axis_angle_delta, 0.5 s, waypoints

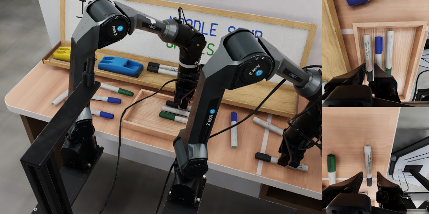R 155 -364 37, -2 19 -98, -100 -4 1, 37. L 256 -58 41, -2 2 -100, -100 0 2, 22. Camera -516 -281 765, 68 27 -68, 36 -93 0

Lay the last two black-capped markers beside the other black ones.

right position: 0.1 0.2 -2.5; rotation: -0.08 -0.99 -0.10 0.4; gripper: 2.7
left position: 0.2 -0.3 -2.0; rotation: -0.76 -0.57 0.31 1.0; gripper: 2.2
